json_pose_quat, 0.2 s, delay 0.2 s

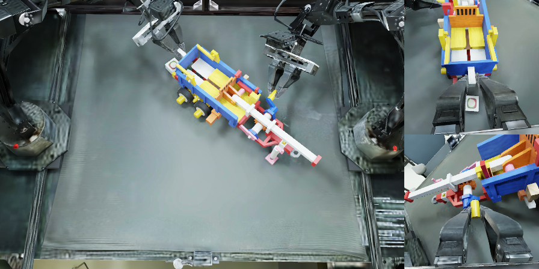R 95 -182 103, -78 42 -47, 61 69 -40, 12. L 200 67 129, -53 -60 -60, -75 66 0, 11. Camera -362 5 993, 35 0 -93, 1 -100 0
{"right": {"position": [0.095, -0.182, 0.103], "rotation": [0.514, -0.396, -0.761, -0.005], "gripper": 0.012}, "left": {"position": [0.200, 0.067, 0.129], "rotation": [0.408, 0.368, -0.815, 0.186], "gripper": 0.011}}

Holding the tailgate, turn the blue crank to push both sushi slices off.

{"right": {"position": [0.094, -0.183, 0.104], "gripper": 0.025}, "left": {"rotation": [0.408, 0.367, -0.815, 0.186], "gripper": 0.025}}
